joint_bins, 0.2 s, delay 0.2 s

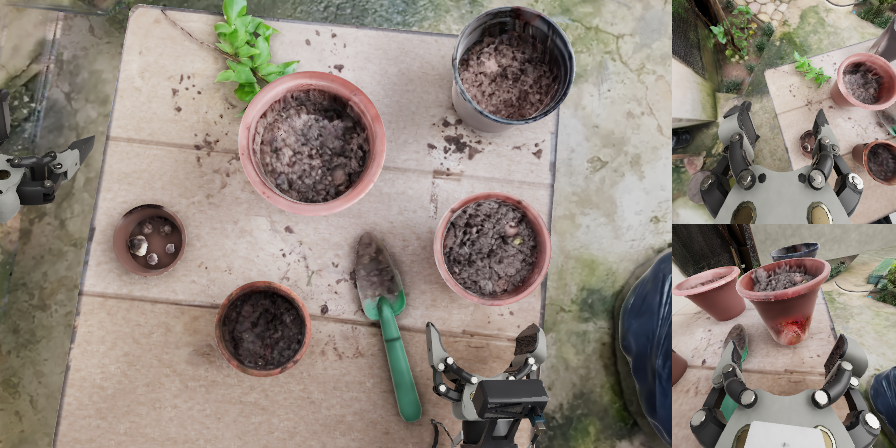R joints -118 -82 73 -96 -81 7 -26, 321 -140 65, 98 14 -11, 13 -98 -14, 119. L joints 86 -86 -118 -117 61 -35 -67, 446 341 213, 78 -24 -58, -27 -96 3, 79. Camera 294 41 891, 14 0 -99, 14 -99 1

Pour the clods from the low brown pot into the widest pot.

128 128 128 128 128 128 128 255 140 125 128 134 129 124 144 63
